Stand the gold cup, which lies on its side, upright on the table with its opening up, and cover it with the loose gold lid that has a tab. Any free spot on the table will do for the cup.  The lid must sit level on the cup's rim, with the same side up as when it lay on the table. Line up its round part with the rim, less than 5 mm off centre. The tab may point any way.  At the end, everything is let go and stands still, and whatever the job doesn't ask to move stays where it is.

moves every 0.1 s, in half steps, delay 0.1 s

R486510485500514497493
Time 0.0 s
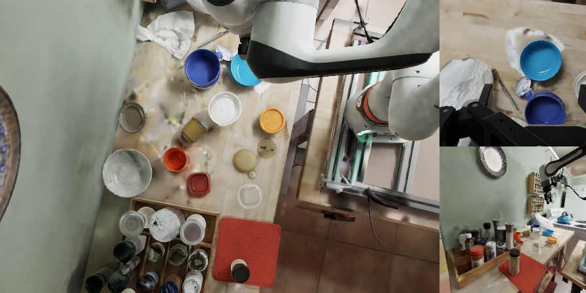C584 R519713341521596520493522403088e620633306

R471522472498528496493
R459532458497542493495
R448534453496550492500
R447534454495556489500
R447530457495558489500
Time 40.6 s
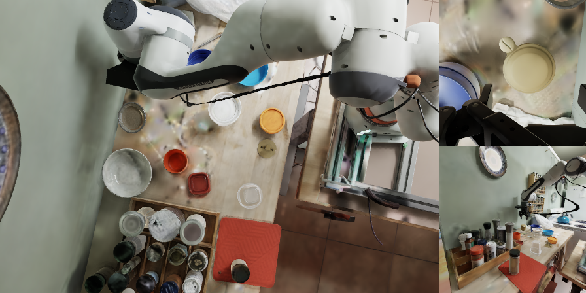C584 R451764333500600500403500523088e560652311

done
